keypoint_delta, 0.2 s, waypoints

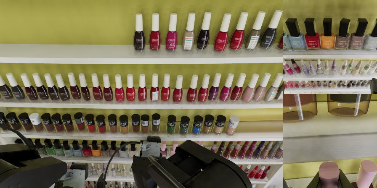R 26 567 405, 10 17 98, 100 0 -10, 16. L -179 573 295, 2 37 93, 100 0 -2, 97. Camera 503, -1 63 78, 100 1 0

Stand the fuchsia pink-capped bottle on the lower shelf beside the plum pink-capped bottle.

R509514514502496499490496501 L500500500504500500495500500
